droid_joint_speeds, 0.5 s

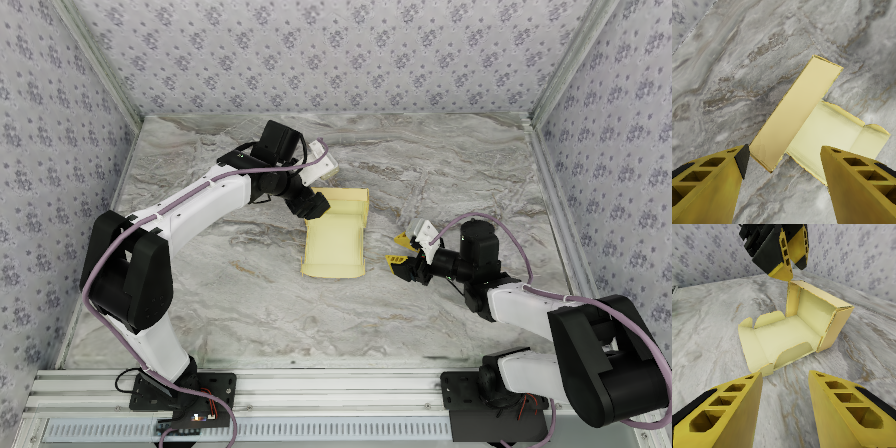R joints 14 75 15 31 -43 -20, 265 -122 99, 46 82 -35, 87 -49 0, 40. L joints -30 103 80 -33 14 26, 386 50 136, 36 -46 -81, -84 -54 -7, 65. Camera -112 -3 855, 50 1 -86, 0 -100 -1

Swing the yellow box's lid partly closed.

[0.00, 0.00, 0.00, 0.00, 0.00, 0.00, 0.55, 0.07, 0.35, 0.53, -0.46, 0.24, 0.57, 0.30]
